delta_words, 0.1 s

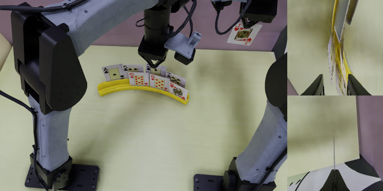R 247 378 397, 11 99 12, 26 -14 95, 0. L 15 461 352, -1 100 0, -30 -1 -95, 28. Camera 611, -4 89 46, 100 4 0

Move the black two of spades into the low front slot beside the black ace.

R right 4 down 7 away 2 tipnear 2 tipright 1 close 1 L right 1 up 1 ccw 2 close 1
